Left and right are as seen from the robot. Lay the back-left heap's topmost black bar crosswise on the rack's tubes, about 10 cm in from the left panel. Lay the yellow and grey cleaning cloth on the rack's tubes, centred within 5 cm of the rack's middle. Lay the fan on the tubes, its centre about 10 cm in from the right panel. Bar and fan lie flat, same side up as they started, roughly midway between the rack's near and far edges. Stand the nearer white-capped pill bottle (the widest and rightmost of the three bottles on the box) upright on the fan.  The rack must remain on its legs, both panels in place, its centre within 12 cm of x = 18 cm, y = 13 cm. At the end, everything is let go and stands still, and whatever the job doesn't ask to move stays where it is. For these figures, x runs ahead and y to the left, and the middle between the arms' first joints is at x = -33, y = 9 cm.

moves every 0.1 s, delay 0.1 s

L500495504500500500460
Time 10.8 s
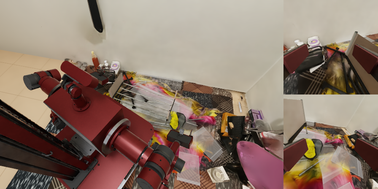C555 R579760355555535576583471453092e509746226 L416761492554535576582498443092e332757375

L498487510501500500460
L499486510502500500471
L499491506502500501484
L498495503501500501495
L498496503
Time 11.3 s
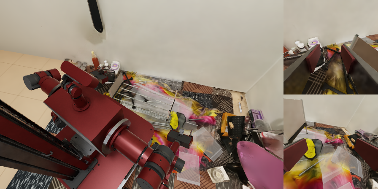C555 R579760355555535576583471453092e509746226 L416758494554536576582498442041e332757378

L498497503
L498497503
L498496503
L499498502
L499499501
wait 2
L500502503500499500500e503501501
L501508510497498502500e509503510
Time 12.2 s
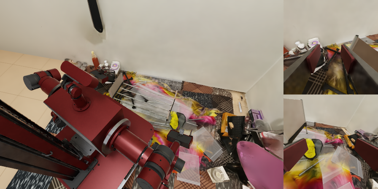C555 R579760355555535576583471453092e509746226 L417758495554536576582498442041e332758380

L503515520494497505500e517505522
L505519528492495506500e525505533
L505521534489494507500e530504541
L504520538487494508500e535501549
L503515538486493508500e539497553
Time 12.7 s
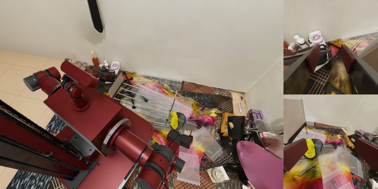C555 R579760355555535576583471453092e509746226 L418769510542555572587499450041e345758398

L503510536485492509500e540492554
L503504532485493508500e540487555
L503497527485494507500e538483552
L502492521485494506500e535480548
L502488515487495505500e531479542
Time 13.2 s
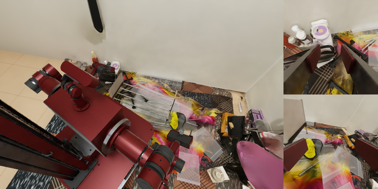C555 R579760355555535576583471453092e509746226 L419772524523579556592500461041e363753423

L502487510489497504500e525480533
L502488506492498503500e519484525
L501492503495498501500e511490515
L501497501e504496506
L500499501
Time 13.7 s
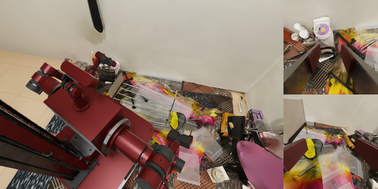C555 R579760355555535576583471453092e509746226 L419768527518587546594500465041e373746436

hold
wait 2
L503501500e501499501
L510504501498498499500e505496505
L518508503495495498500e510492509
L526510504493492496500e514488513
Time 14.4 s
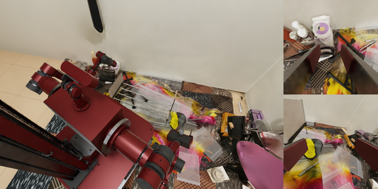C555 R579760355555535576583471453092e509746226 L422770528517589543595497470041e375744438

L532512504492490496500e516485516
L535514504491488496500e519482518
L536514504491486496500e521480519
L534513503491485497500e521477519
L531512502491484498500e522475519
